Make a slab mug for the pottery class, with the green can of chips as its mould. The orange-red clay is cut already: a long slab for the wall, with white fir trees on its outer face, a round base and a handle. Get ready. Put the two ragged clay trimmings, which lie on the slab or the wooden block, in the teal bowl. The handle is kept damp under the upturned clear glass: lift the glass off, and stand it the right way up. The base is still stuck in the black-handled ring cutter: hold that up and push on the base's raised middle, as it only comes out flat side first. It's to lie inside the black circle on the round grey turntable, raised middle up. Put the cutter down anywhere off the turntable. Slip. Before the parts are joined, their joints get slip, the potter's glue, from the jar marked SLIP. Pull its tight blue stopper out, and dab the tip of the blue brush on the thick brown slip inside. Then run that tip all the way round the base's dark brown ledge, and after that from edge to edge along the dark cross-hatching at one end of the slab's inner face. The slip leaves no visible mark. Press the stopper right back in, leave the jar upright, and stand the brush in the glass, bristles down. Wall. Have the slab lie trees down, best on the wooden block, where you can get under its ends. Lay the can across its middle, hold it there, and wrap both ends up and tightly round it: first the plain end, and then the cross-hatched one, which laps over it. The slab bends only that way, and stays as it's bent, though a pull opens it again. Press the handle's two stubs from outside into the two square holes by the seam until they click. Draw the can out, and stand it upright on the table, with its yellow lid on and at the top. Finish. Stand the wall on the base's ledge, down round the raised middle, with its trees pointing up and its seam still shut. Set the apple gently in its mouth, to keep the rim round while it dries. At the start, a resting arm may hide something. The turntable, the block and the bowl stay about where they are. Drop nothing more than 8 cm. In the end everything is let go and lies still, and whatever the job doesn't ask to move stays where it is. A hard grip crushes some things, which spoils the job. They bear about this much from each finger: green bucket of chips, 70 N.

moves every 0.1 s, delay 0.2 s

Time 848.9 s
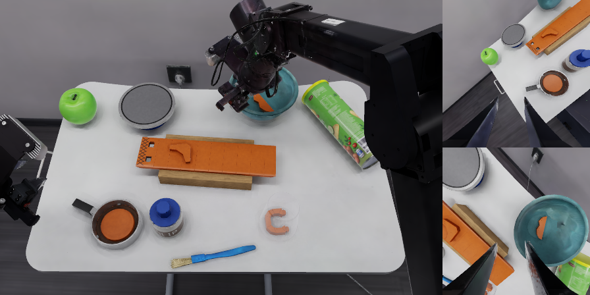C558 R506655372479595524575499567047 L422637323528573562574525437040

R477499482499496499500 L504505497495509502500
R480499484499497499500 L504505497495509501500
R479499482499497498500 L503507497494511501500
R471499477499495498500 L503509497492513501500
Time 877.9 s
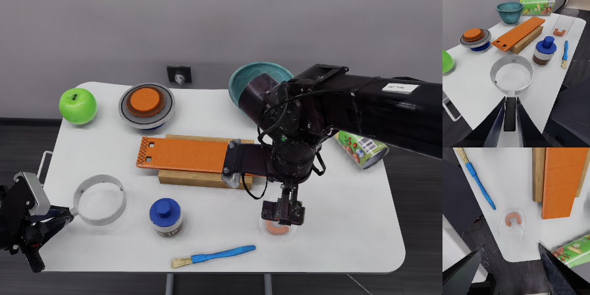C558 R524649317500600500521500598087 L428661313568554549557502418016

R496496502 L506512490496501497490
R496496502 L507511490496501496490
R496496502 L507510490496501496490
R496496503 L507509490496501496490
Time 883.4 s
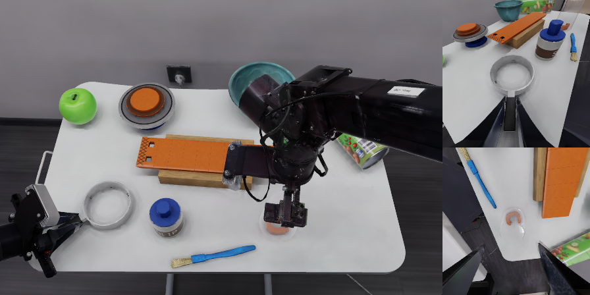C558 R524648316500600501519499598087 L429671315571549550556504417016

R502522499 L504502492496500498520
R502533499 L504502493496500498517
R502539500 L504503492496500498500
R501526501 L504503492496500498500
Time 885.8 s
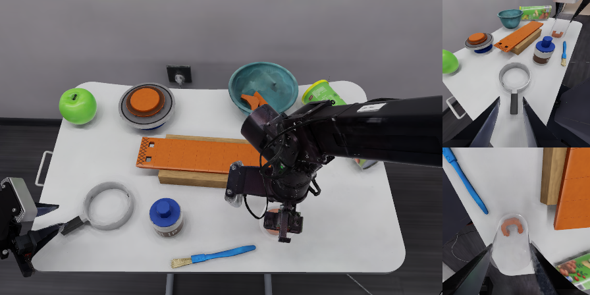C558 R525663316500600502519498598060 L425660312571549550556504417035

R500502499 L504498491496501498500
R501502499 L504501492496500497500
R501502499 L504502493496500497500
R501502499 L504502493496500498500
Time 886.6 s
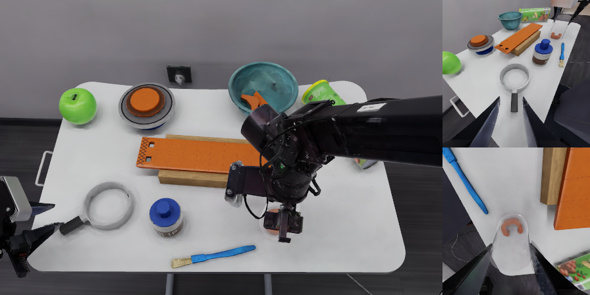C558 R525663316500600502519498598060 L424658312571549551556504417035

R501502499 L504503493496501498500
R501502499 L504503493496501498500
R501502499 L505503493496501497500
R501502499 L505503493496500497500
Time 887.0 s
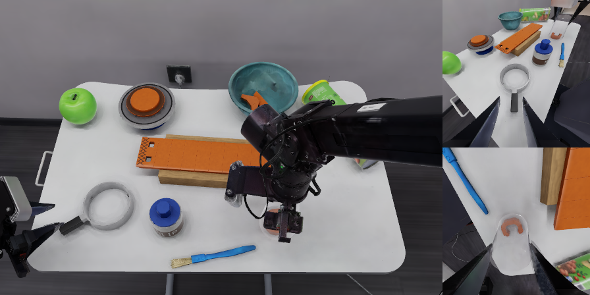C558 R525663316500600502519498598060 L424658312571549550556504417035

R501502499 L505502493496500498500
R500502499 L505502493496500498500
R500502499 L504502493496500498500
R501502499 L504503493496500498500
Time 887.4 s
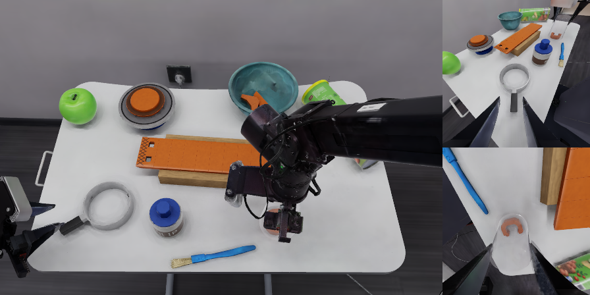C558 R525663316500600502519498598060 L424658312571549550556504417035

R501502499 L505503493496500498500
R501502499 L505503493496500498500
R501502499 L504503493496500498500
R501502499 L504503493496501498500
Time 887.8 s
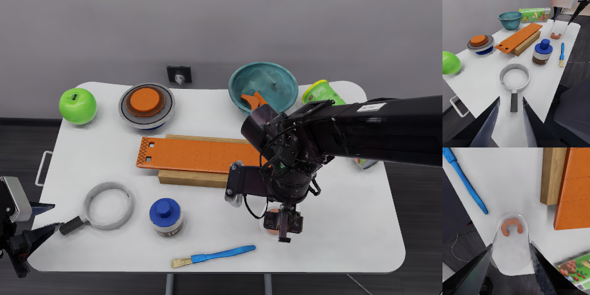C558 R525663316500600502519498598060 L424658312571549551556504417035

R500502499 L504502493496501498500
R500502499 L505502493496500498500
R501502499 L505503493496500497500
R501502499 L504503493496500498500
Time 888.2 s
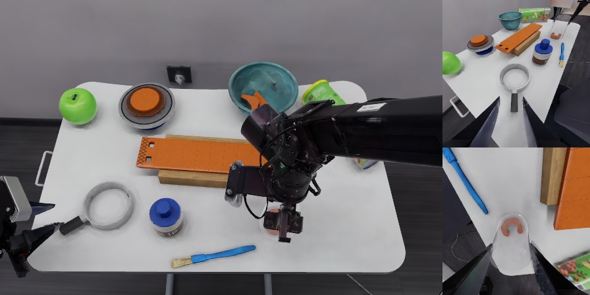C558 R525663316500600502519498598060 L424658312571549550556505417035

R501502499 L504503493496501498500
R501502499 L504502494496500498500
R501502499 L505502493496500498500
R501502499 L505503493496500498500
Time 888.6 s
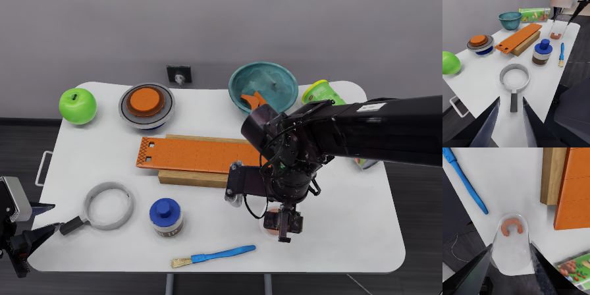C558 R525663316500600502519498598060 L424658312571549550556504417035

R501502499 L504503493496500498500
R500502499 L504503493496500498500
R500502499 L504503493496501498500
R501495499 L508501495494500496500
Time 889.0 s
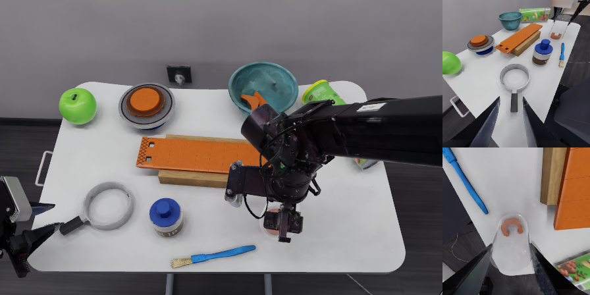C558 R525663316500600502519498598060 L424658312571549551556505417035

R501487499 L512500497492500494500
R499477502502500503490 L518496502487499490500
R496468507505500507490 L523493506484498487500
R492471514509500513490 L527490509482497485500
R491478516510499516490 L528490510480497484500
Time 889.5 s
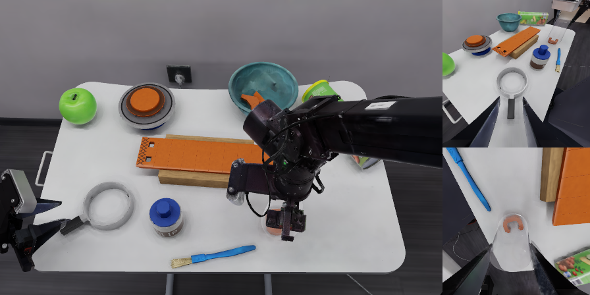C558 R525659316498600502519498598060 L428656314574548547555495417035

R489483517511499518490 L527490511479497484500
R487483519512499520490 L527491511479497484500
R485482521513499521490 L528491510479497485500
R485481522514499521490 L527491511479497485500
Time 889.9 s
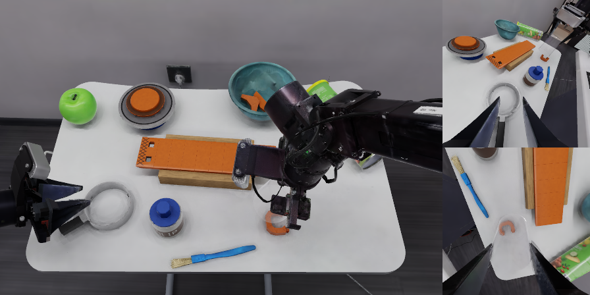C558 R523652321480597512520492598060 L438651320582542539554470421035

R484480522514498521490 L527491512479497485500
R484478522514498521490 L526491512479497485500
R484477522514498522490 L526490513480497485500
R484476523515498522490 L526491513480497486500
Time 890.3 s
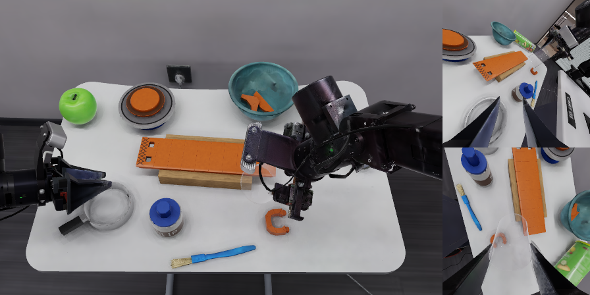C558 R520649327459588525523484596060 L447647326588534533547444432035

R483476523515498522490 L526491514480497486500
R483474523516498523490 L526491514480497486500
R483472523516498523490 L525490515480497486500
R484472523516499523490 L525489516481497486500
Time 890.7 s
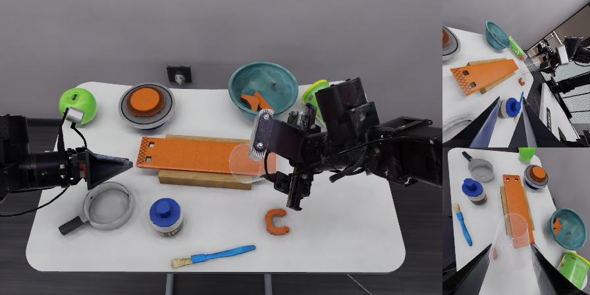C558 R517645333441572535527477593060 L457642332593524529536423447035

R484472522515498523490 L525490517481497486500
R485471521516498523490 L525490517481497487500
R485469521516498523490 L525489517481497487500
R486468521517498523490 L525490519481496487500
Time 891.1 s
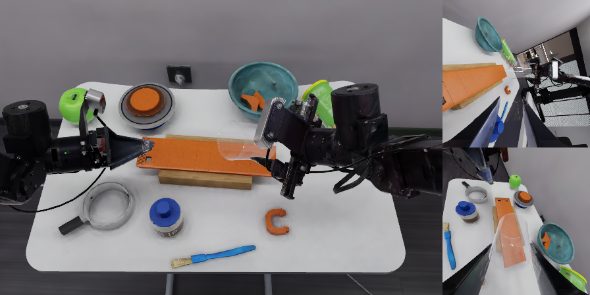C558 R513641339426550544534472590060 L466638339596512527521409465035

R488469519516498521490 L523491519482495487500
R490470516515498518490 L520492518484495489500
R492473511512498514490 L515494515487495492500
R494477508510499511490 L512496513489495493500
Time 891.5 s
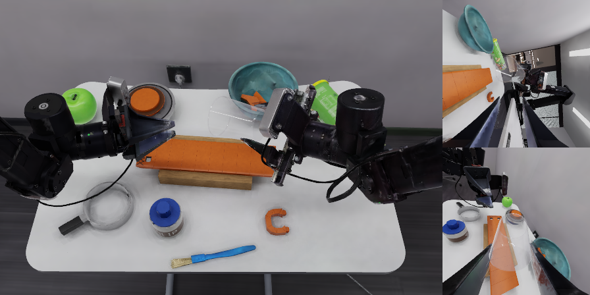C558 R509637346417526549541469586060 L476633345597501526505401485035

R495481506508499508490 L510499511490495494500
R497482505507499506490 L509499510491496495500
R497483504506499505490 L507500510492496496500
R497484503506499505490 L505501509493496497500
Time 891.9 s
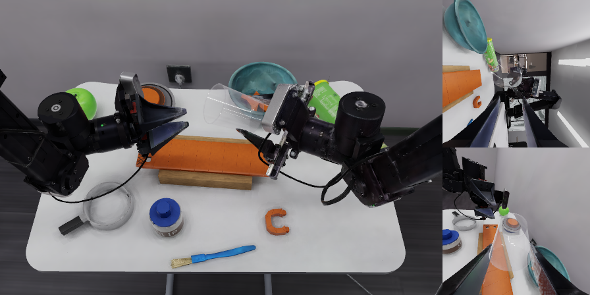C558 R507634349415515550544468584060 L480631348596495527496400496035

R497486503506499504490 L503502507495496498500
R498486502506499503490 L504502507495496498500
R498486502505499502490 L505502508495496497500
R498486502505500502490 L505502509495496497500
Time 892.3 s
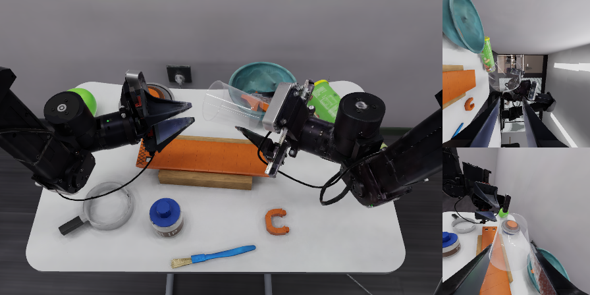C558 R507634349414512550544468584060 L482629350596493528492400501035

R498487502505500502490 L502503507496497499500
R499487502505500502490 L500504506497497500500
R499486502505500502490 L499505504497497500500
R499487502505500502490 L499505504498497500500
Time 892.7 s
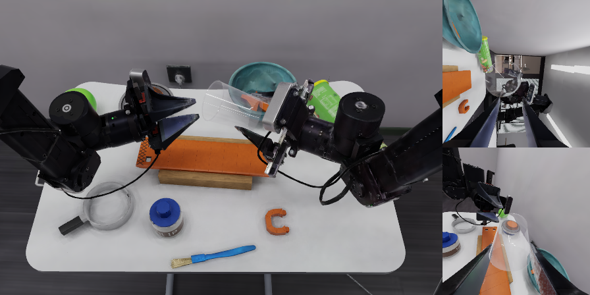C558 R507634349414512550544468584060 L484629351595491529489401504035

R499487502505500502490 L499505504498497501500
R499486502505500502490 L499505504498497501500
R499486502505500502490 L499505504498497501500
R499487502505500502490 L499504504499497501500
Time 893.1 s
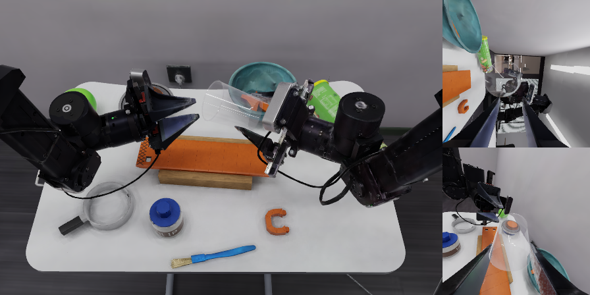C558 R507634349414512550544468584060 L484629351595491529489401505035

R499487502505500502490 L499505504498497501500
R499487502505500502490 L499505504498497501500
R499487502505500502490 L499504504498497500500
R499487502505500502490 L499504504499497500500
R499488502504500502490 L499504504499497500500
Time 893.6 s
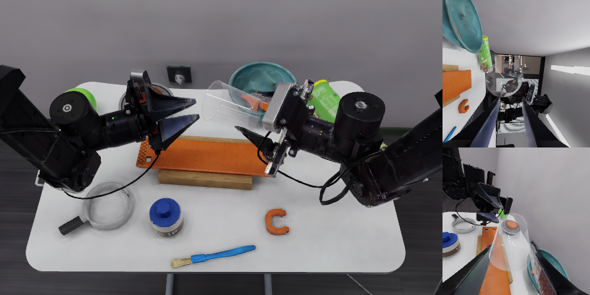C558 R507633349414512550544468584060 L484629351595491529489401505035

R499492502503500502490 L499505504498497501500
R499496501 L499505504498497501500
R499498500 L499505504498497501500
L499504504499497501500
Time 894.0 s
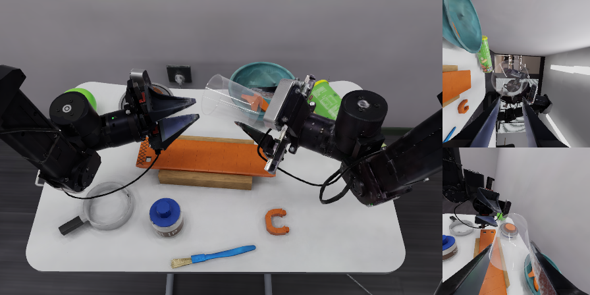C558 R507631350414508550545466582060 L484629351595490529489401505035

L499504504499497501500
L499504504498497501500
L499504504498497501500
L499504504498497500500
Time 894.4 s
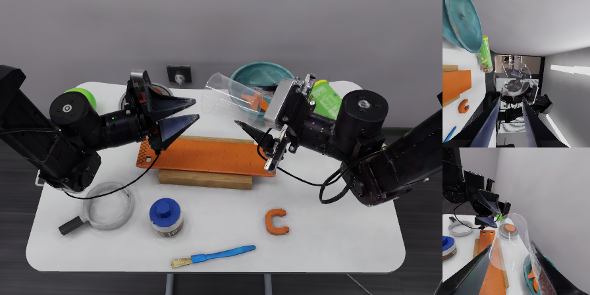C558 R507630350414507550545465582060 L484629351595491529489401505035

L499504504499497500500
L499503504499497500500
L499504504499497501500
L499505504498497501500
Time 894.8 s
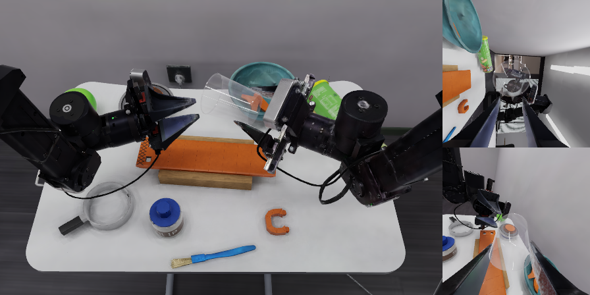C558 R506630350414507550545466582060 L484629351595490529488401505035

L499505504498497501500
L499505504498497501500
L499504504498497501500
L499504504499497501540
L499504504499497501540
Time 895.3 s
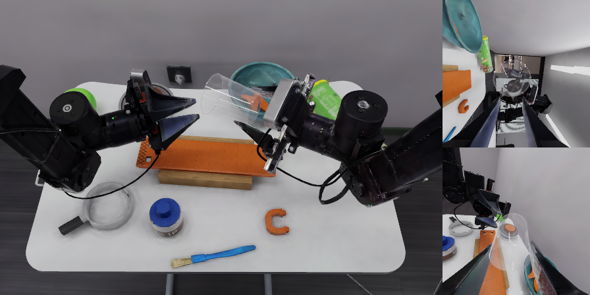C558 R506630350414507550545466582060 L484629351595491529489401505035

L499504504499497500539
L499504504499496500519
L499503504499496500508
L499504504498497501500
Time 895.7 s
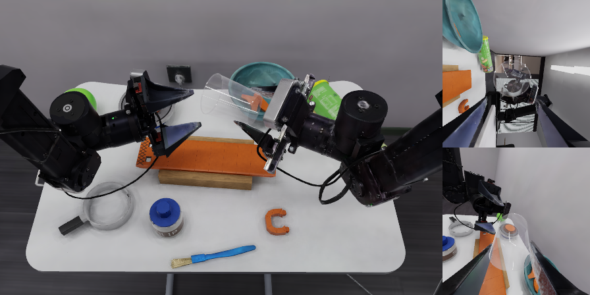C558 R506630350414507550545466582060 L484629351595491529489401505082

L499505504498497501500
L499505504498497501500
L499504504499497501500
L499504504499497501500
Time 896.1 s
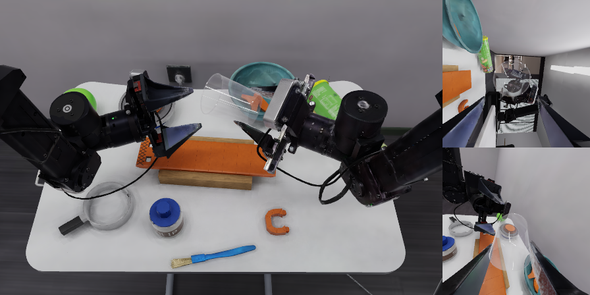C558 R506630350414507550545466582060 L484629351595491529489401505086

L500504505499497501500
L500504507499497502500
L502504509499498503500
L503505511500498504500
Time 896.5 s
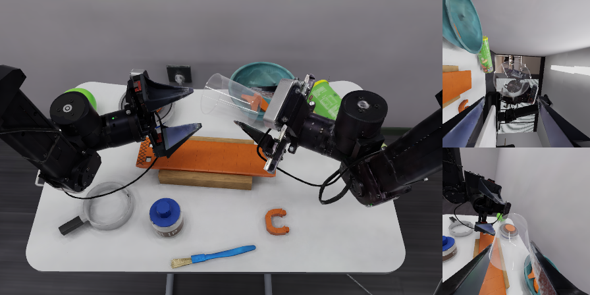C558 R506630350414507550545466582060 L484629352595491529489401505086

L507504512500499504500
L510504511500499504500
L515504509500499503500
L517504508499498502500
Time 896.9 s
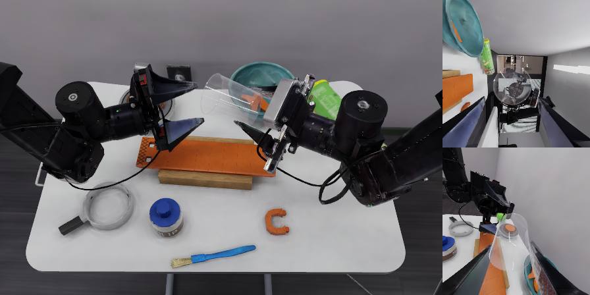C558 R506630350414507550545466582060 L486629355596494528492400504086

L516505508499497502500
L512507508498496502500
L509507508498496502500
L508507507498496501500
